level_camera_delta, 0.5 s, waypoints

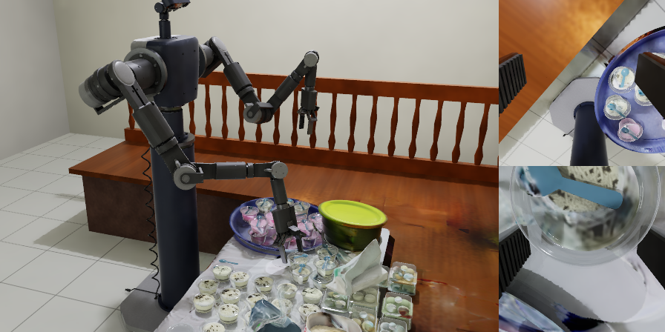R 159 921 1540, 21 94 -26, -78 0 -63, 73. L 253 608 2126, -5 100 3, 35 4 -94, 75. Camera 945, 0 34 94, 100 0 0

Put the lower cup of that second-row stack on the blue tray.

R508499495500499500491 L499502499500500500500
